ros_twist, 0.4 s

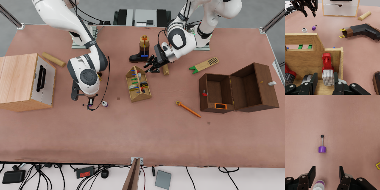R 581 -313 133, -5 -34 -94, -100 -4 6, 51. L 373 50 154, 19 -79 -58, -97 -24 0, 36. Camera 836 32 936, -32 -1 -95, -2 100 0

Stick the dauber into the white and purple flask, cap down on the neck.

right_twist: {linear: {x: 0.020, y: -0.039, z: -0.067}, angular: {x: -0.16, y: -0.07, z: 0.01}}
right_gripper: {position: 0.052}
left_twist: {linear: {x: 0.000, y: 0.000, z: 0.000}, angular: {x: 0.00, y: 0.00, z: 0.00}}
left_gripper: {position: 0.036}
